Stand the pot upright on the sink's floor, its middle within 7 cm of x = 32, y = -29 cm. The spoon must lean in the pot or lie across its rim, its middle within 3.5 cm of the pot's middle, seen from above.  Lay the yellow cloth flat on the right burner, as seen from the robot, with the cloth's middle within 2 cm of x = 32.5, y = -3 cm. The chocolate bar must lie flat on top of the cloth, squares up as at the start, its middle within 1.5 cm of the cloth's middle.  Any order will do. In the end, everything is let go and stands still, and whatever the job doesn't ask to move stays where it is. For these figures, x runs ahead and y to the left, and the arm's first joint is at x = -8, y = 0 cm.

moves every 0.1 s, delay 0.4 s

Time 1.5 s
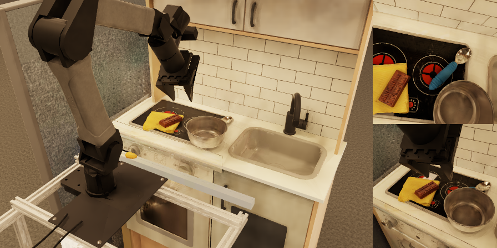C531 R496617477532585541592483463050

R498524487491500502500
R498522488492500502500
R498519489493500502500
R498516490494500502500
R498515490494500502500
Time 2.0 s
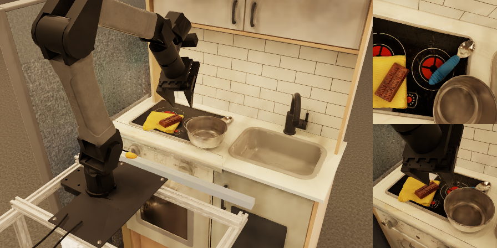C531 R496621476531587538592483465050

R498515490495500502500
R498514490495500502500
R498512491495500502500
R499507495497500501500
R499503497
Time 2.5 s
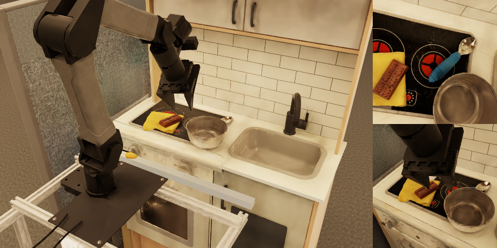C531 R496622475531588537592482466050

R499501497
R499501498
hold
hold
hold
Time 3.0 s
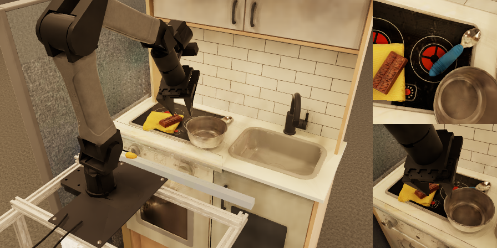C531 R495625473529590533593482467050

hold
R507504512503500498500
R515509524507500495500
R518511530508500494500
R516519527506500496500
R512524523503500498500
R508525515501500500500
R504524508500500501500
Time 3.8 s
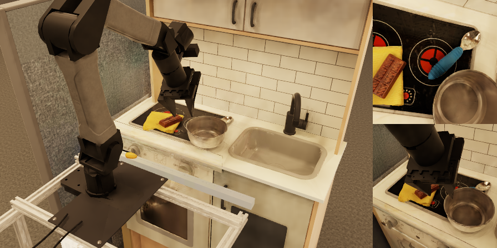C531 R498628476531588535592481466050

R502517505500500501500
R503512505
R503510504500500500500
R502510501500500501500
R501508501500500501460
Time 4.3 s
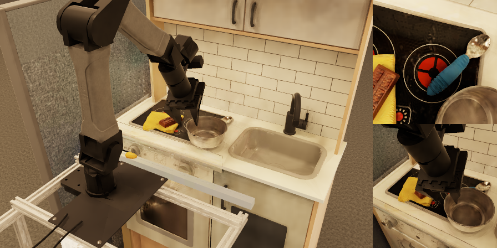C531 R500638479530589533592482466050

R501505502500500500460
R501503504501499500464
R501502505501499500486
R500502504
R500502504
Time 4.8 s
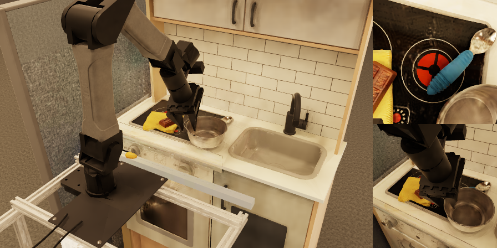C531 R500640478529590532592482466015

R500502504
R498484501
R495466497
R495466497
R497468500
